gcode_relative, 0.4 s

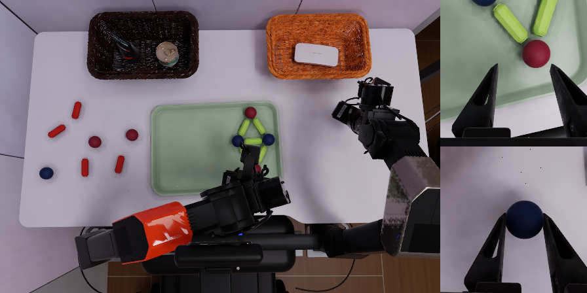R 355 -374 65, 43 -18 -89, -47 -88 -4, 34. L 194 -82 78, 46 -16 -88, -21 -98 7, 49. Camera 145 -2 874, 15 -1 -99, -2 -100 0

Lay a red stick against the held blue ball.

T1 G91 G1 X-19.8 Y57.0 Z14.6 A1.3 B-3.6 C32.7 S0.0
T2 G91 G1 X5.8 Y107.2 Z4.4 A0.9 B-3.4 C0.0 S49.9
